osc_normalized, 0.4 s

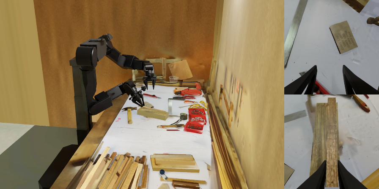R 334 -42 73, 61 -26 -75, -36 -93 3, 20. L 369 212 115, 14 -45 -88, -95 -31 1, 46. Camera 539 -1823 807, -11 93 -34, 99 12 0

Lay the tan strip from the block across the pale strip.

[0.134, -0.337, 0.063, -0.010, -0.001, -0.164, 1.00, 0.000, 0.000, 0.000, 0.000, 0.000, 0.000, 0.08]
